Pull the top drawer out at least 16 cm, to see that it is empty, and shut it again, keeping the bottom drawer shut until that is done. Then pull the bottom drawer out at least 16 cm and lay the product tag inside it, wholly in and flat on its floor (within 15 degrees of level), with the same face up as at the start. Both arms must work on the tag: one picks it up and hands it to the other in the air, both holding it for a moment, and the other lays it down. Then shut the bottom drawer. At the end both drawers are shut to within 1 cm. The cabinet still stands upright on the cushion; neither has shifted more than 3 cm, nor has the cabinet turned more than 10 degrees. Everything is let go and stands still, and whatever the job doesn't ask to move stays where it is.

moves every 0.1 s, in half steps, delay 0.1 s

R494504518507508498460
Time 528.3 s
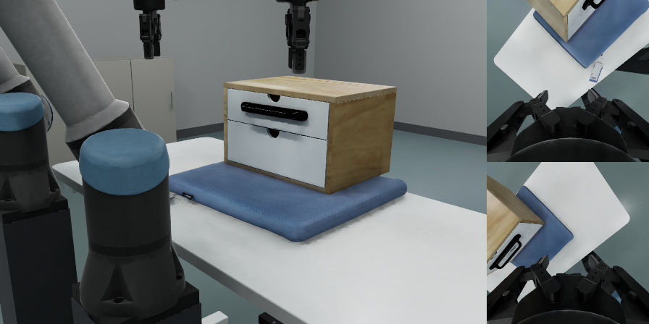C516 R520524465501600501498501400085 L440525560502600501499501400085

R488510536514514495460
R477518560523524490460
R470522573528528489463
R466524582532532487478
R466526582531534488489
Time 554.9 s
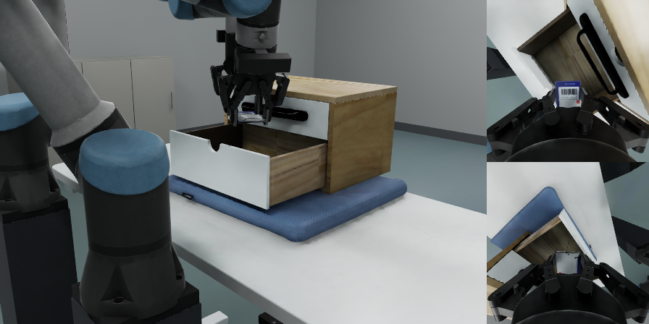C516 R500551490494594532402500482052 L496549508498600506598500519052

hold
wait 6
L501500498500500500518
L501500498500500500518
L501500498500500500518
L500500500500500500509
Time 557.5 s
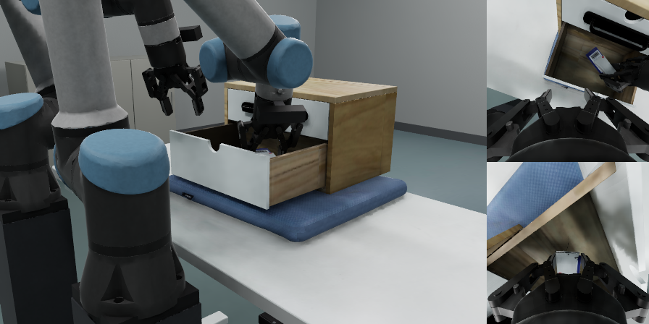C516 R509577508494595532402500481052 L465550511521595523589491455070

R498532509 L499504504
R500522503 L499504504
R500522500 L499504504
R501514498
R501508498
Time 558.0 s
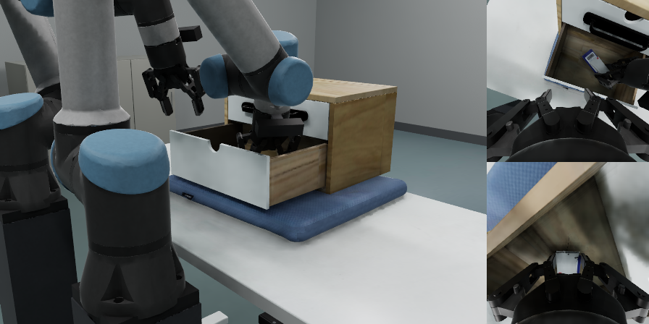C516 R509584510494595532402500481052 L465550511521595524589492455070

hold
hold
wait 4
R502500501500500500516
R502500501500500500516
R500498500501500498516
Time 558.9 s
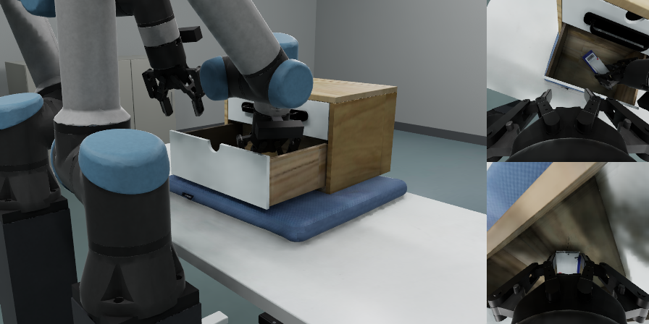C516 R509584509494595531402500481058 L464551511521595524589492455070

R500498500501500498510
R501478496 L500510490501508498460
R503460492 L499522482505518496460
R506436479 L497536470512532494460
R507428470 L498542466516540492460
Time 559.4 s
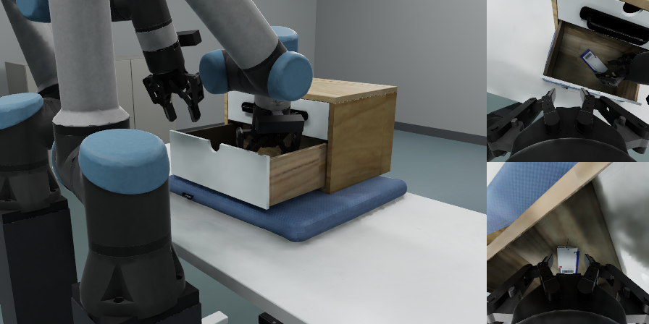C516 R509580508494595531402500481068 L464553509523594524585492449047

R500422460 L499546462516544492461
R490422460 L500548460514544491474
R477422458 L505550464514542491487
R471422458 L512552467514542491500
R473424452 L522552477513536492500
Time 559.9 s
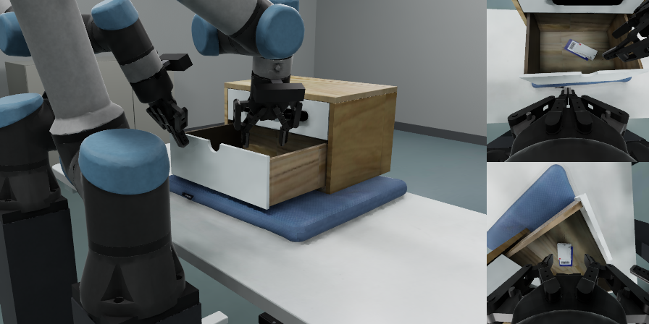C516 R507563499494595531402500481068 L465565502538589526563495423001

R483424447 L529552482512532494500
R508426433 L531546488511526496499
R531428423 L530542490508524496499
R546434419 L518524496504514498499
R546438422 L507510498
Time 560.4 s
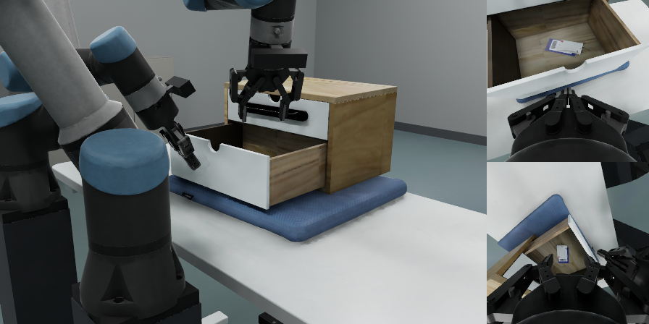C516 R507547484494595531402500481068 L471575498548585523544500410001

R539450439
R530460450
R515478476
R506490489
hold
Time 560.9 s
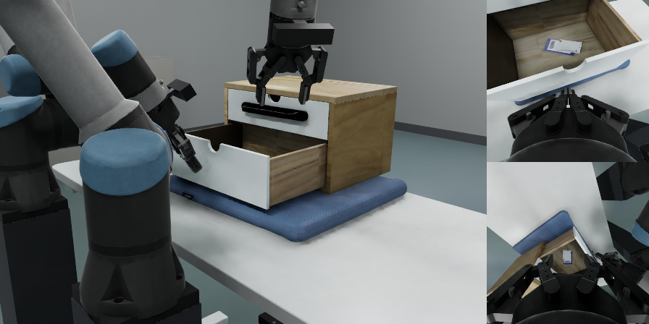C516 R514539473494595532402500481068 L471576499548585523543500410001

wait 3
L513500512
L526500525501500498499
L543500540503498492499
L549502545506498489499
L564502561508500486499
